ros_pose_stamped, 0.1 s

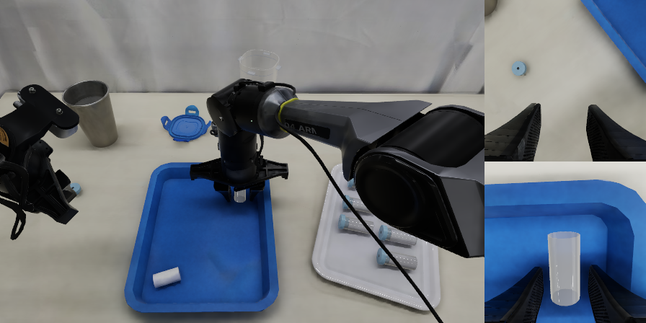R 396 -11 18, 10 -2 -100, 0 -100 2, 35. L 299 240 152, 40 0 -92, -58 -78 -25, 36. Camera 19 -16 506, 68 0 -73, 1 -100 1
right_pose: {position: {x: 0.3955, y: -0.0113, z: 0.0181}, orientation: {x: 0.999, y: -0.002, z: 0.048, w: 0.008}}
right_gripper: {position: 0.0350}
left_pose: {position: {x: 0.2994, y: 0.2404, z: 0.1523}, orientation: {x: -0.923, y: 0.327, z: -0.193, w: 0.066}}
left_gripper: {position: 0.0364}

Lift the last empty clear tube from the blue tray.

right_pose: {position: {x: 0.3956, y: -0.0112, z: 0.0180}, orientation: {x: 0.999, y: -0.001, z: 0.048, w: 0.008}}
right_gripper: {position: 0.0318}
left_pose: {position: {x: 0.2994, y: 0.2404, z: 0.1522}, orientation: {x: -0.923, y: 0.328, z: -0.193, w: 0.066}}
left_gripper: {position: 0.0362}
